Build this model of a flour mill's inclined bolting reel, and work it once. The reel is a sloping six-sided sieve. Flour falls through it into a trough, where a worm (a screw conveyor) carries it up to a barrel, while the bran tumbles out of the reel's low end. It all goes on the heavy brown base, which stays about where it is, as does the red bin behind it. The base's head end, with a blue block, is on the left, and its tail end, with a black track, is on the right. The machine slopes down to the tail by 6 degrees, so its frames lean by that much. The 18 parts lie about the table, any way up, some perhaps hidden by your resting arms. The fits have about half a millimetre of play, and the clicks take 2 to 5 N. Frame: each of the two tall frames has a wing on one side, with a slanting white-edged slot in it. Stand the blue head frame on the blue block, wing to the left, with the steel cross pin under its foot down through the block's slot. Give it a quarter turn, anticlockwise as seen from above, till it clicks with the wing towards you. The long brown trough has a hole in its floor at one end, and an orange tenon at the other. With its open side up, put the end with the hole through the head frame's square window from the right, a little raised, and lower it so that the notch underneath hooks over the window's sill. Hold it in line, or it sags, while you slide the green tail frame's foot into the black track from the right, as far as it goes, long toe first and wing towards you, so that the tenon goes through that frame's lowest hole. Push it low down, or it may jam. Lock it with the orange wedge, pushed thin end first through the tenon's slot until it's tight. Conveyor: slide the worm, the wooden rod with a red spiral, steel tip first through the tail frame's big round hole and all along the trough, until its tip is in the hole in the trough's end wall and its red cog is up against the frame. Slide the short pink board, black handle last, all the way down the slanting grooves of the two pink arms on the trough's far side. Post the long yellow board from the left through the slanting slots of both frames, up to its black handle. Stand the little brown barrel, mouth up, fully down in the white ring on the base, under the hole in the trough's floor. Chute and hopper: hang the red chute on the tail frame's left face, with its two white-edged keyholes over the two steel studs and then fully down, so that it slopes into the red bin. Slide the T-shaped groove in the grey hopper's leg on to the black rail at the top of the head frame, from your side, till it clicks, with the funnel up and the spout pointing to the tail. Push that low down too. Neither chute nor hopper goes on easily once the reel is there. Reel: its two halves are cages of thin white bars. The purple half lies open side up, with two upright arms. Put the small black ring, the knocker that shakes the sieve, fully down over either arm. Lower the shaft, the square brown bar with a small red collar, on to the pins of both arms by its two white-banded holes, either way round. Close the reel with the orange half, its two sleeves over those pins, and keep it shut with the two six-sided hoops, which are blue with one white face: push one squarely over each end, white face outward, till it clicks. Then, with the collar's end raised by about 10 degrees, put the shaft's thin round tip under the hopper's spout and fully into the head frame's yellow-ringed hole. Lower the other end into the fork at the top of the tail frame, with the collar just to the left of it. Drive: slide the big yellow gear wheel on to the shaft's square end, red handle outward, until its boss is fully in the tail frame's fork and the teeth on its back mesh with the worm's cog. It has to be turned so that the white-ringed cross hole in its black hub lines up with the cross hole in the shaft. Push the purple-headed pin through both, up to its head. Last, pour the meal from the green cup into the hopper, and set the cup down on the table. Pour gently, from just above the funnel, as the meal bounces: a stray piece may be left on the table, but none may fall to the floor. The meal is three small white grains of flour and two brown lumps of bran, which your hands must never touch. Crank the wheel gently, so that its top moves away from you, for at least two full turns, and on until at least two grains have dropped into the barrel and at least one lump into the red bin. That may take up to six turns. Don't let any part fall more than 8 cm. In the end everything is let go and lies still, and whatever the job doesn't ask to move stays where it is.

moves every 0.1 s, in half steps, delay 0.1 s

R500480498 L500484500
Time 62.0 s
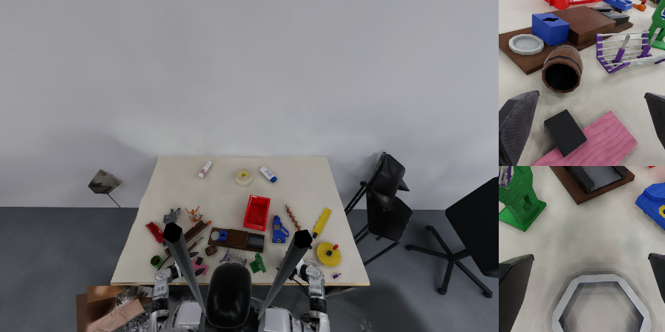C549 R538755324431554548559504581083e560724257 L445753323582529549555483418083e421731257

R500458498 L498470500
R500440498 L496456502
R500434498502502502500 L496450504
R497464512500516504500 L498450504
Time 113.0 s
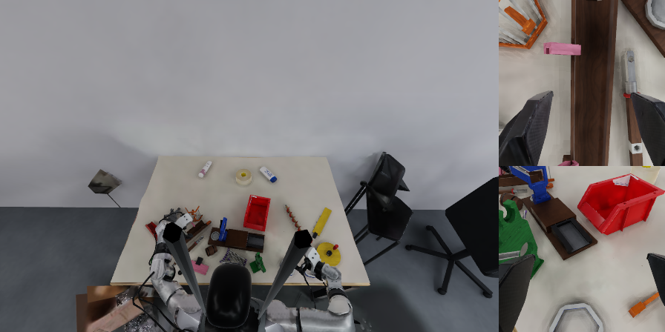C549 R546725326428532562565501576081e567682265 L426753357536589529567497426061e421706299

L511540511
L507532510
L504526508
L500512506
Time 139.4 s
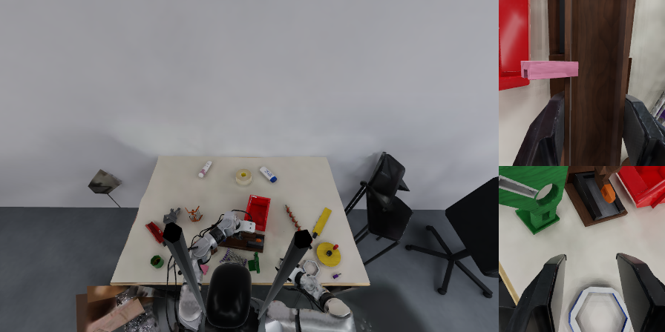C549 R533741317439557555548471583035e566681263 L491748350523597496487499401037e455698315

R520482505505464474500
R518480507507464474500
R514482505509466476500
R514482505509466476500
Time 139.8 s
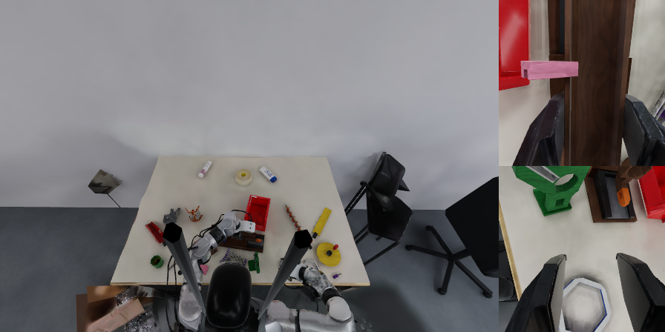C549 R535739316437565542523465591035e566680263 L491748350523597496487499401037e455698315

R510482505511464475500
R506482508511464475500
R502484506513462477500
R500484508513464477500
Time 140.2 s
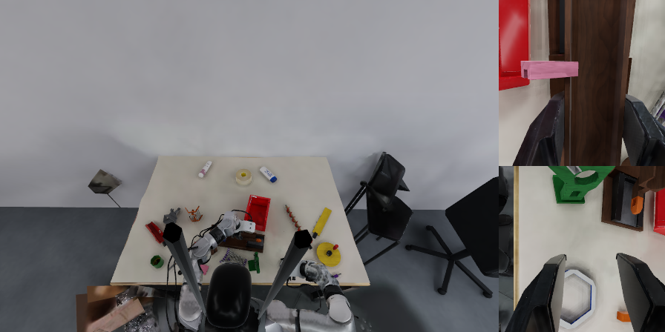C549 R535737315438572530497460592035e566680264 L491748350523597496487499401037e455698315

R498484508513464477500
R498484508513464477500
R496484506513464479500
R494484506513464479500
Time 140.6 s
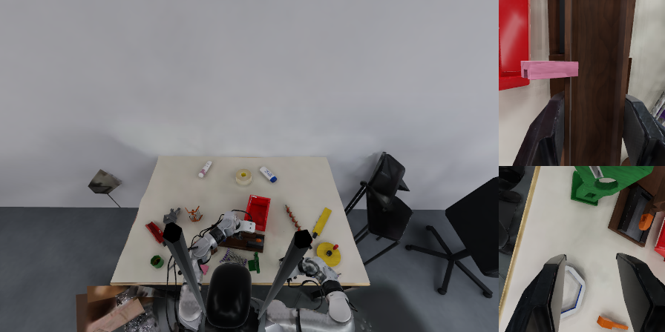C549 R534736314442579520471457586035e566681265 L491748350523597496487499401037e455698315

R492486508515464479500
R490486509515464477500
R486486507515462477500
R484486505515462479500
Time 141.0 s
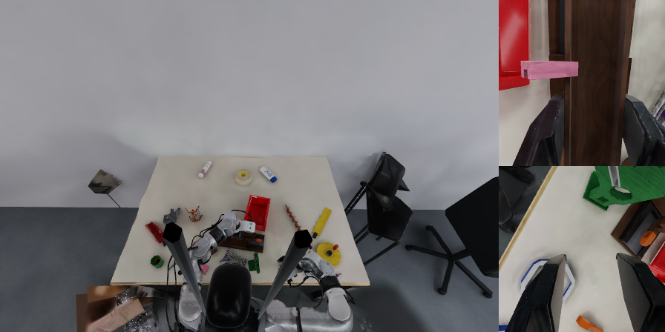C549 R533735314449585512447458574035e566681267 L491748350523597496487499401037e455698315

R484488505515464479500
R482488505515464479500
R480488505515464479500
R480488507515464479500
